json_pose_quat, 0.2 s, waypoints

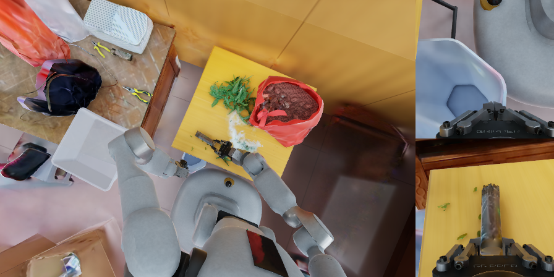R 307 190 16, 12 70 -70, 98 -18 -1, 29. L 126 268 -85, 2 -28 -96, -100 0 -2, 2. Camera 241 190 1271, 6 2 -100, 35 -93 0
{"right": {"position": [0.307, 0.190, 0.016], "rotation": [0.249, -0.708, -0.591, -0.294], "gripper": 0.029}, "left": {"position": [0.126, 0.268, -0.085], "rotation": [0.094, 0.700, -0.700, 0.105], "gripper": 0.002}}

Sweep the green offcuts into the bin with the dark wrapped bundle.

{"right": {"position": [0.275, 0.195, 0.014], "rotation": [0.256, -0.695, -0.607, -0.288], "gripper": 0.000}, "left": {"rotation": [0.094, 0.702, -0.699, 0.104], "gripper": 0.000}}
